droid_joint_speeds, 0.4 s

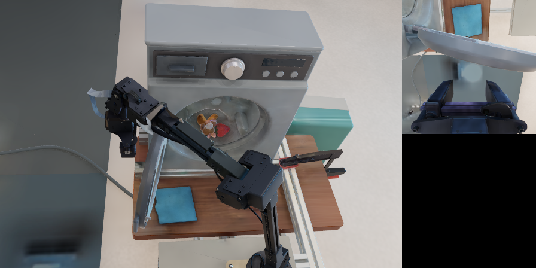R joints 51 21 -29 0 98 -40, 243 295 308, 0 -1 -100, -100 -1 0, 47. Camera -205 246 922, 61 -13 -78, -7 -99 11

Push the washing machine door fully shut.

[-0.02, -0.15, 0.23, -0.01, -0.08, -0.02, 0.00]
